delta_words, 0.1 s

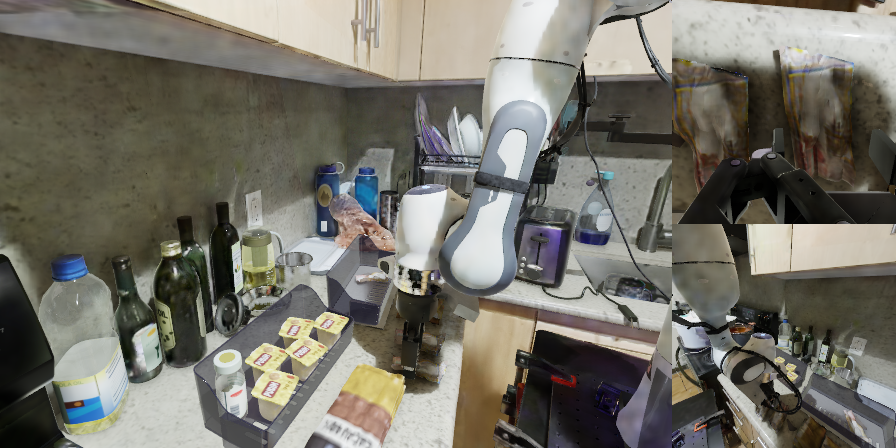R 149 466 570, 0 100 1, -32 1 -95, 65. Camera 487, 0 31 95, 100 -1 0

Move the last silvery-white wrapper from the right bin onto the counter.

R right 7 up 56 tipnear 1 tipright 1 open 23
